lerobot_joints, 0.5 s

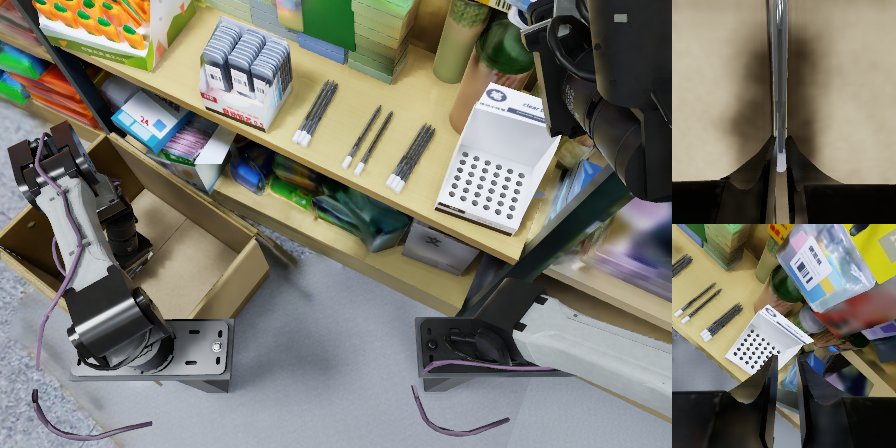R joints 47 45 83 -72 41 1, 177 -204 812, 90 0 -43, 17 -92 36, 15. L joints 32 195 111 -16 -19 -113, 273 432 26, -30 20 -93, 58 81 -2, 7. Camera -116 -5 1154, 39 -2 -92, -1 -100 1
{"right_j1.pos": 46.6, "right_j2.pos": 45.3, "right_j3.pos": 82.7, "right_j4.pos": -71.9, "right_j5.pos": 41.0, "right_j6.pos": 1.2, "right_grip.pos": 17, "left_j1.pos": 32.5, "left_j2.pos": 194.6, "left_j3.pos": 111.2, "left_j4.pos": -15.9, "left_j5.pos": -19.1, "left_j6.pos": -113.5, "left_grip.pos": 8}

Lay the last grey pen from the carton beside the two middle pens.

{"right_j1.pos": 46.6, "right_j2.pos": 45.3, "right_j3.pos": 82.7, "right_j4.pos": -71.9, "right_j5.pos": 41.0, "right_j6.pos": 1.2, "right_grip.pos": 17, "left_j1.pos": 28.1, "left_j2.pos": 163.3, "left_j3.pos": 77.8, "left_j4.pos": -10.4, "left_j5.pos": -21.3, "left_j6.pos": -104.2, "left_grip.pos": 0}
